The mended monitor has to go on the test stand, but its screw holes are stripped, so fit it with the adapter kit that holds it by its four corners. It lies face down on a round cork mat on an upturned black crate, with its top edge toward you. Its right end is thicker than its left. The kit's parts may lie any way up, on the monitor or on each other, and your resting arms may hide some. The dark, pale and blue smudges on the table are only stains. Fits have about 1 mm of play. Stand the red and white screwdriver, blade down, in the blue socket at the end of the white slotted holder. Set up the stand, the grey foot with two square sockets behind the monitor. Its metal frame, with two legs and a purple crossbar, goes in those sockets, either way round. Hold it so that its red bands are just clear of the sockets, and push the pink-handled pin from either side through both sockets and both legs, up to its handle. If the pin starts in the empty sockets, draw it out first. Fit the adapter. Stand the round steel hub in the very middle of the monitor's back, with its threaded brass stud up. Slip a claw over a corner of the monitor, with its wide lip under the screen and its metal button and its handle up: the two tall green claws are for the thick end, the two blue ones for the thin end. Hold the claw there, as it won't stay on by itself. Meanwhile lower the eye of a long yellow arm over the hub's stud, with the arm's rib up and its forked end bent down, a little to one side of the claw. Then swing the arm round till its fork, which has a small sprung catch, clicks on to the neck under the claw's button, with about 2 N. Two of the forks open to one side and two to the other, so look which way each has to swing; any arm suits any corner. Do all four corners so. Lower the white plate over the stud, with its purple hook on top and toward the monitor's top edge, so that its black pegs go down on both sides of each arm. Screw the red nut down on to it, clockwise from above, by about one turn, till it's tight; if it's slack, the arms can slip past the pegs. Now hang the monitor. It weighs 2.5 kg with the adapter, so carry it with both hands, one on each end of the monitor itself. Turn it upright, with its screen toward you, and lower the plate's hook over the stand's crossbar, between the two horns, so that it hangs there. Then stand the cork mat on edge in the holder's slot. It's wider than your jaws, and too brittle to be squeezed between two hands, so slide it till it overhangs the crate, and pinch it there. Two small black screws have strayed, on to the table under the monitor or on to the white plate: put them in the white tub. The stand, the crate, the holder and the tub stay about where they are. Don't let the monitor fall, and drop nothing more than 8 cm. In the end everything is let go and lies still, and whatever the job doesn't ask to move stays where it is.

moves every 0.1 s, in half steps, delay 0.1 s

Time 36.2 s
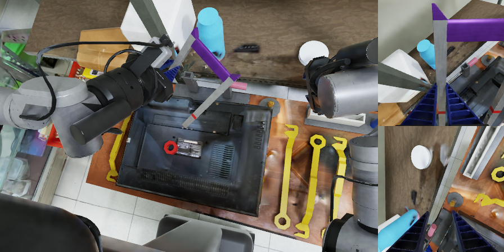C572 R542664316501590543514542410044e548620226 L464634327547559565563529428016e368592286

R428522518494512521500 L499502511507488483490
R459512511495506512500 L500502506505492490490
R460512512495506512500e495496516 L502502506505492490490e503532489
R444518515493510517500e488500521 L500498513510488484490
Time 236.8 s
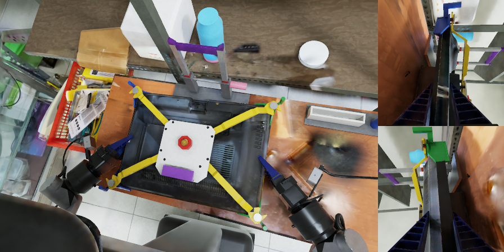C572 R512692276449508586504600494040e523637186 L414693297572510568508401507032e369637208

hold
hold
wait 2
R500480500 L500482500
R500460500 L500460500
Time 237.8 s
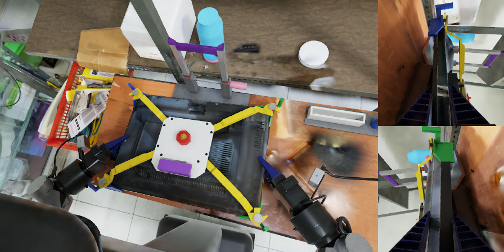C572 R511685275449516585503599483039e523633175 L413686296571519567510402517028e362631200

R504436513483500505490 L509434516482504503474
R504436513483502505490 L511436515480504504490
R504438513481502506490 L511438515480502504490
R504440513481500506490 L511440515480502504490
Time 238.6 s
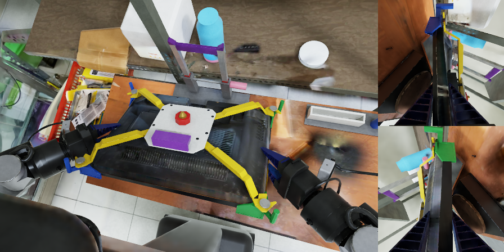C572 R512669276448541575493585448038e542615166 L413668299570548553518417552027e331601216

R503450518478502505490 L510454520479502507490
R503452518478502505490 L510454520479502507490
R504454520481500506490 L511456522481504506490
R504454520481500506490 L511458522481504506490
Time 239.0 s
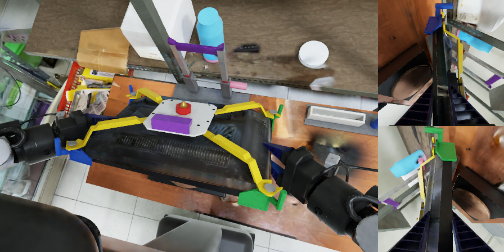C572 R513663277446553566489573432038e555603171 L414661300568561541522430568027e326579237

R504456520478500505490 L510460524479502507490
R503458522478500505490 L510462524479502507490
R501460523479500507490 L509466529481504506490
R500464521479500507490 L509470529479504507490
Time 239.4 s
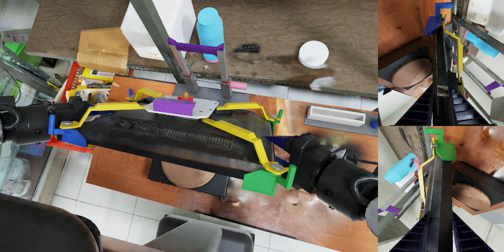C572 R514657279445562555485558420038e564593180 L415655303565571528526445580027e329568248

R503466524479500507490 L509472529478504505490
R502468527479500507490 L510474531478502505490
R505472528479502507490 L511476530479502507490
R505472530479502507490 L512476532478502505490
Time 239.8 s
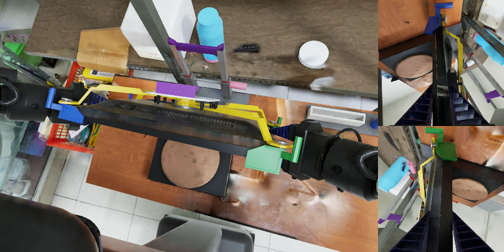C572 R514653282442569543482540410038e568587191 L416652307561578512529463588027e331571254

R503472529477500507490 L510478532478502505490
R503474530477500507490 L512478532478502505490
R505476530480502508490 L513480534478502505490
R503476530480502508490 L511480534480502504490
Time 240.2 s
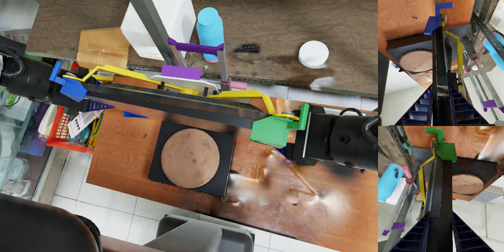C572 R516651285439574529480522404038e570586202 L417650311557582496531482593027e337579263

R503478530483502505490 L510484532482502503490
R503480530487500506490 L511484530488502502490
R503482524491500505490 L510486524490502501490
R499482517 L507486517
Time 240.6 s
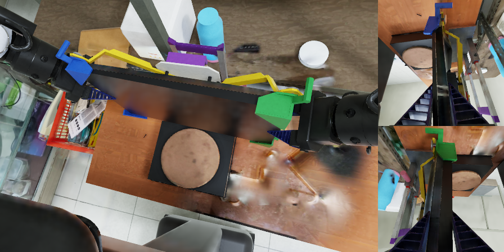C572 R517650289437575520479508403038e569589211 L419650316555582485532496595027e344584272

R498484515497500503490 L506488513498500501490
R498484515495500504490 L506488513496500501490
R501484516495500504490 L507488517494502500490
R501482516497500503490 L507486517496502499490
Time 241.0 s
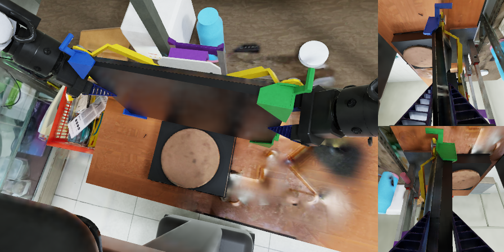C572 R517650291436575516479503402038e568590216 L419649318554582481532501595027e348585275

R501484516497500503490 L507488515496502499490
R498484513 L505488511
R496484508 L504488507
R495484506 L503488503
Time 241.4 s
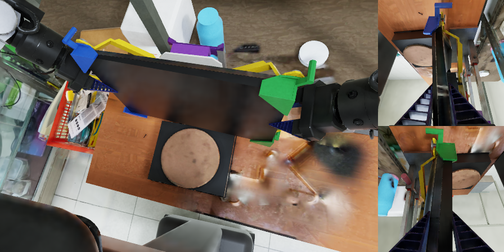C572 R518650293436575514478500402038e567591219 L420649320553582478532504594027e352586278

R497484505 L503488503
R497484505 L503488503
R497484505 L503488503
R497484505 L503488503
R497484505 L503488503
R497484505 L503488503
R497484505 L503488503
R497484505 L503488503
R497484505 L503488503
R497484505 L503488503
R497484505 L503488503
R499482509507500502490 L506486506506500498490
R502480512513500500490 L509486508511500496490
R503478518512500498490 L510486513513502494490
R505480522512500498490 L510486518511502495490
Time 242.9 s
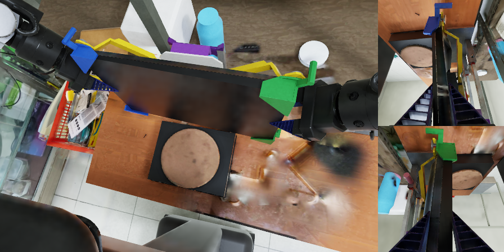C572 R518650294436575517478503402038e567591218 L421649321554582482532500595027e351586278

R505482528509500501490 L512486524508502498490
R503484529 L510488526
R503484530 L509488529
R503484530 L508490527
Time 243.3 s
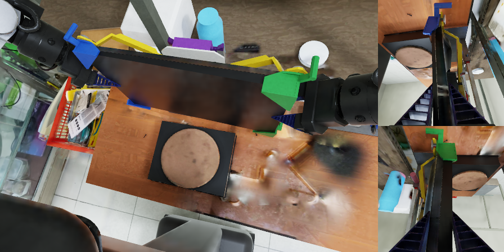C572 R520650298437575519478507403038e566592220 L422649325555582485532496595027e353587279

R503486529 L510492526
R503486529 L510492524
R500494519 L507500517
R497502511 L505506509
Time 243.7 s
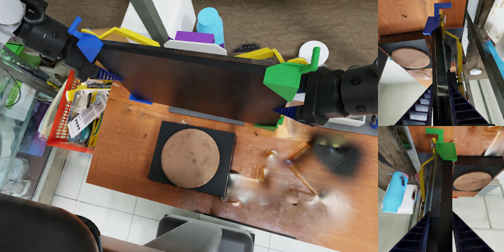C572 R521651302437575520478507403038e565594224 L423650329555582485532496594027e357588282

R496508508 L503512503
R497508505 L503514501
R497508505 L504514501
R497506505 L505512503
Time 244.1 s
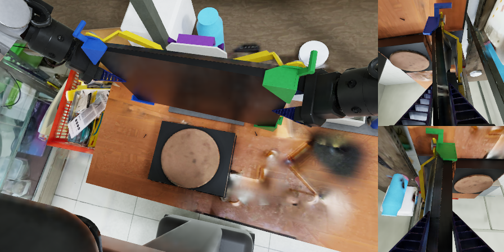C572 R521655303437575520478507403038e564596225 L423655330555582485532496594027e358590282

R495502506 L503508503
R496492508 L503498503
R496492508 L503498503
R497494505 L503500501
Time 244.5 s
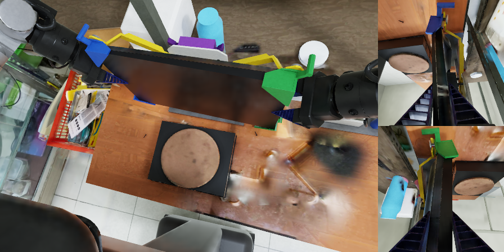C572 R521658303437575520478507403038e563597225 L423657330555582485533496594027e359591282

R497498505 L504504501
R497498505 L504504501
R497500503 L503504501
R495494504
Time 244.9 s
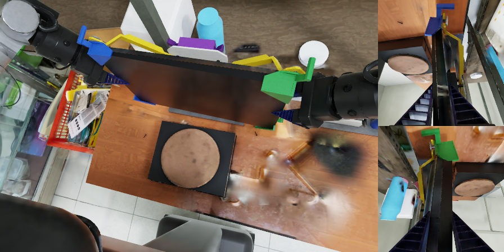C572 R521660303437575520478508403038e562598226 L423659330555582485532495594027e359592282

R497492503
R497492503
R497494503
R497494503
R497492503
R497494503
R497494503
R497494503
R497494503
R497494503
R497496503
R499496503
R499496503
R499496503
R499496503
R499496503
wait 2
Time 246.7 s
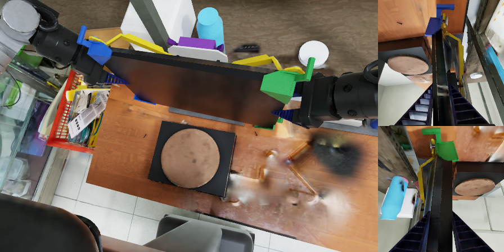C572 R521659303436575520478508403038e562598226 L423659330555582485533495594027e360592282

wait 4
R500500500500500500525 L501500497500500500530
R499502498500500500525 L500500500500500500530
R501506497499500498521 L498502501500500500524
R505516490 L494506502499498503505
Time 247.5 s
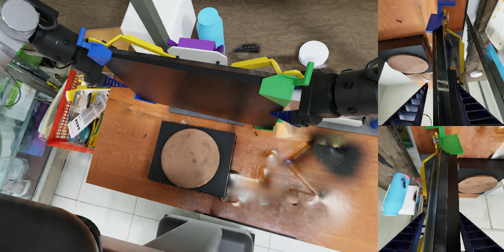C572 R520657305435573522478509403060e562598226 L424658330556582485533495594052e360592282

R507518487 L496506499
R508518487 L497504499
R522494485 L484482503
R536470482 L471462507
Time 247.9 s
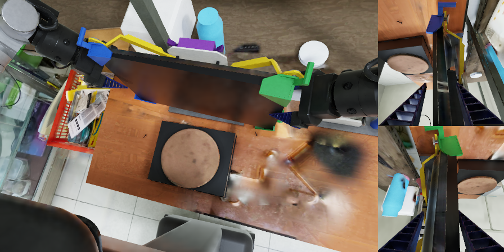C572 R521657304436574521478509403061e563597225 L423658330555582485533496594055e359591282

R545458476504498499500 L459452511503494501500
R545460463508496498500 L456456505503490503500
R533480444516492497500 L459484490504484505500
R518498431522490495500 L469508480504478505500
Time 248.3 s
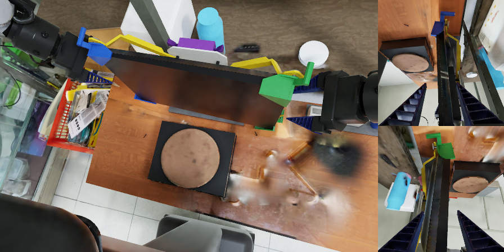C572 R529649298436573523481514403061e566592219 L415650332554583490527495596055e353586279

R512508429518490497500 L473520475502478508500
R510506430520488496500 L475518474502478508500
R509506428522490495500 L473518473502478508500
R509506434518490497500 L474518477502480508500
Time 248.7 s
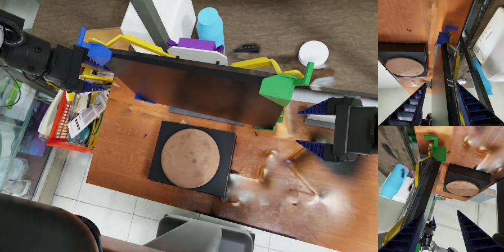C572 R532649284436571530489530405061e569588202 L408653328551586501510493599055e342583270

R498510434520490498500 L473518475502478508500
R489514432526490496500 L468520472504474507500
R487514445518492497500e482516434 L475518474502482506500
R477516455518494498500e475528439 L485520473500482506500
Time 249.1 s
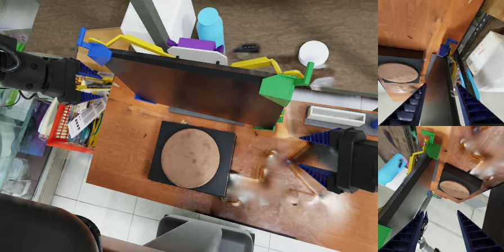C572 R531651271435567537497546411061e567586187 L402657324545588512493490599055e335576262

R464522452527492498500 L487522477502474508500
R468522458518494498500 L492518475501480504500
R463522468518494498500 L501516477501482502500
R451528469522492497500 L505518482501478504500
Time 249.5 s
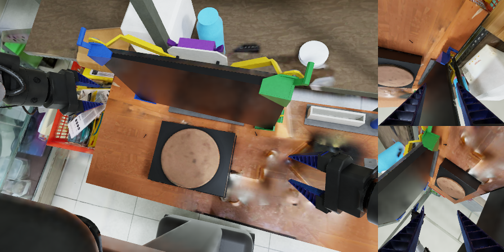C572 R525655263434561544502560420061e562592175 L400660320539590520477488597055e333572258

R446530467521494500500 L509520476501480502500
R446530469521494500500 L514518479500482500500
R444534469521494500500 L519520481498480501500
R440536470521496500500 L526520482500480500500
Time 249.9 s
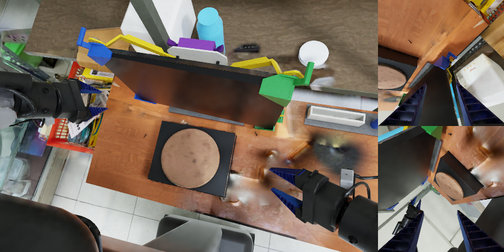C572 R515661258433554550507573432061e553599166 L401664317533590527461487591055e332572256

R462522480513498500500 L518512484500490500500
R462524480513498500500 L522512485499490498500
R453534477518496498500 L528516489499482498500
R441542472519496500500 L540518481499482498500
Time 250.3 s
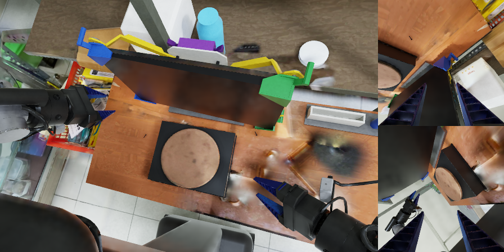C572 R505666254432547556510581443061e545606160 L405667315530590532451486586055e333576258

R466526484511498501500 L526510490499490498500
R465528482511498501500 L531510490499490496500
R456538478518498498500 L538516494501482497500
R445546473517498501500 L552518486501480496500
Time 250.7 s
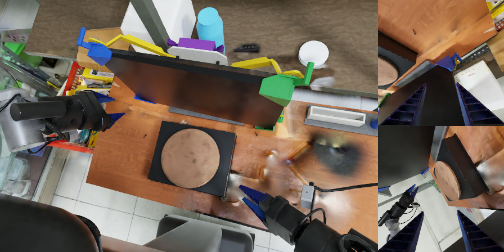C572 R497673250431540560512588454061e536611157 L412670314527590535441487580055e335584259

R467530483509498501500 L532510490499488496500
R466530484511498501500 L535510491499490496500
R455540483519498500500 L544514495499484496500
R445548477518498503500 L557518488498482494500
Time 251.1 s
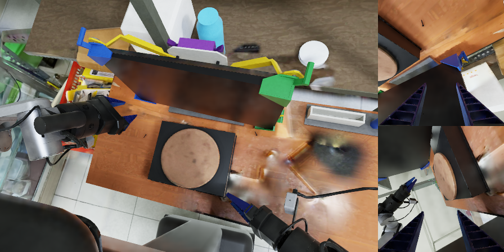C572 R488680247430533563513593465061e526617155 L420673312525589538432488573055e339596262

R467530487509500501500 L534510494501488497500
R467530487511498501500 L535512491499488498500
R455540483518496498500 L546516492499482496500
R447546479518498503500 L557518488500482494500
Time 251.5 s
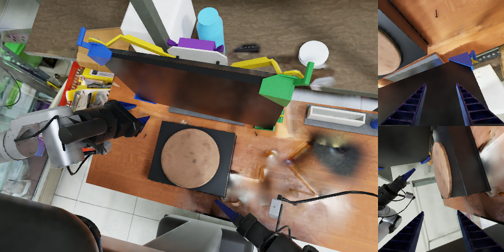C572 R480687244429526565514596477061e518622157 L429676310523588541424490564055e348608263

R455540483515500502500 L558520490501478496500e569582485
R459538483513498502500 L563526489498476494500e582590474
R469526487509498501500 L551522490498480494500
R486514494 L548520491499480496500
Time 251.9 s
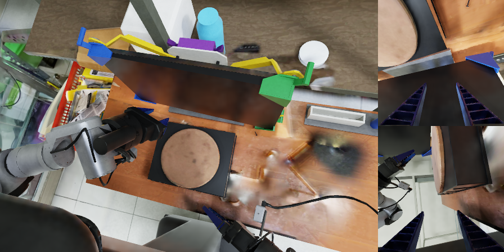C572 R472695240428518567513598488061e511628161 L441680309520587544415493552055e363625260

R495504497 L557522488499478496500e586564461
L553518490499482496500e579560450
L541524489496480495500
L540520494499482496500
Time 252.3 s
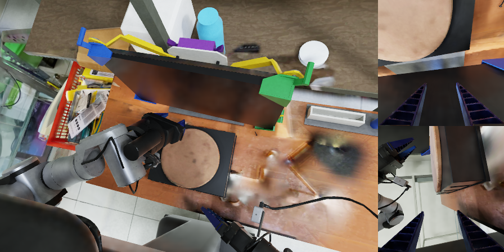C572 R471696240428517567513598489061e510629162 L452683307517587547408496539055e378635254

L541518489499486498500e565528459
L534512496499488498500e557526455
Re511498501 L513512494497492499500
Re513498500 L508508498500494500500
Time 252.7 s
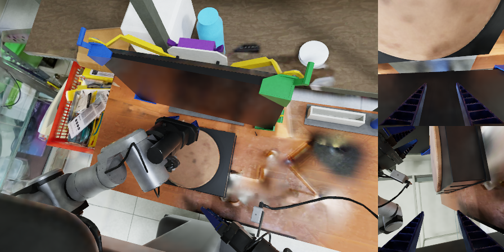C572 R470696240428517567513599489061e510629162 L460686306514586548405498531055e389640247

L514508498499492498500
L519508494499494498500
L515506500500494500500e524506482
L512506498e523506480
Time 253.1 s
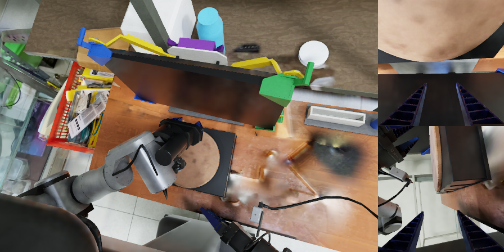C572 R470696240428517567513599489061e511628162 L463687305513586549404499526055e393640246

L510508497499496498500
L508506500499494498500
L510504497
L506504498
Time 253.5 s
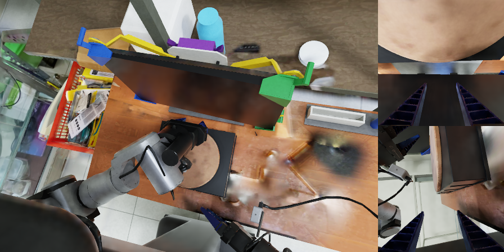C572 R470696240428517567513599489061e512628162 L465688305512586549403500524055e396641243

hold
hold
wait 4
Le517506474
hold
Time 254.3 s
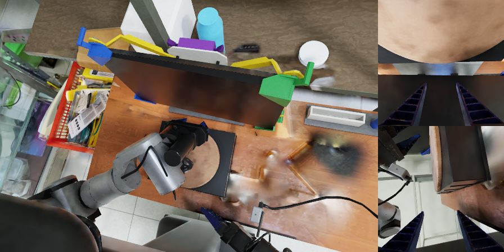C572 R470696240428517567513599489061e512628162 L466689305512586549403500524055e397641243

L497504497
hold
hold
L500504500494500502485
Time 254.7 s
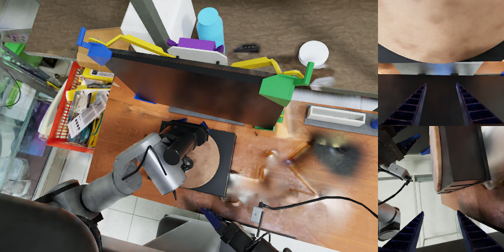C572 R470696240428517567513599489062e512628162 L466689305512586549403500523055e399642241

L501512497489498504485
L500514500487500504492
L501512502484500503500e505488536
L499512503485500505500e503486543
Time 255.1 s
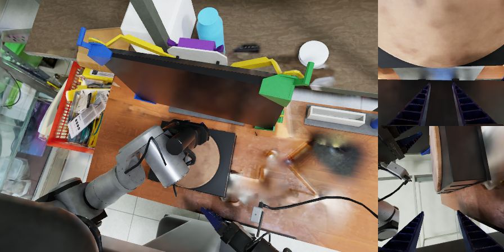C572 R470696240428517567513599489062e512628162 L466691304510591541403501523041e401641243

L500510506489502505500
L501512502487500504500
L500512500486500502500
L502512499486500502500e505484536
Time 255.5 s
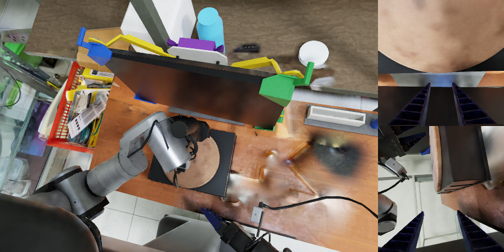C572 R470696240428517567513599489062e512628162 L466694304507595531403500523041e403638250

L500514500485500505500e504480541
L498512507487502506500
L501512502487502504500
L500508485490502501500
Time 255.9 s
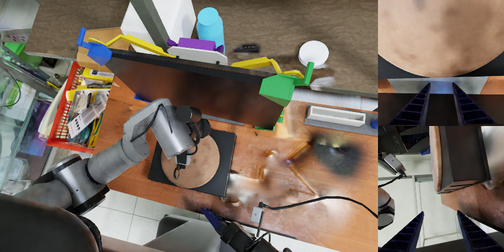C572 R470696240428517567513599489062e512628162 L466697304505598521403500524041e404636255

L495504472e485498507
L493502464e478502503
L494498466
L496498461
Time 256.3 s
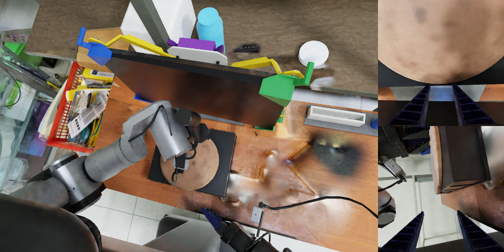C572 R470696240428517567513599489062e512628162 L464698299504598518403500524041e402635256

L494500462
L493500463
L493500463
L496486474
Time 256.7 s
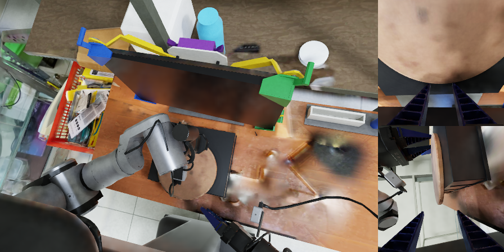C572 R470696240428517567513599489062e512628162 L463698291504598518403500524041e399637253

L499470484
L504452499
L506440506
L509460508
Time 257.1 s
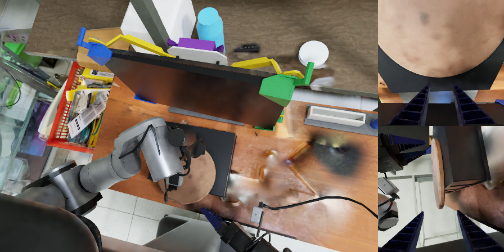C572 R470696240428517567513599489062e512628162 L461691288503598517403499524041e399638252

L508486504
L504498499
L504498499
hold
hold
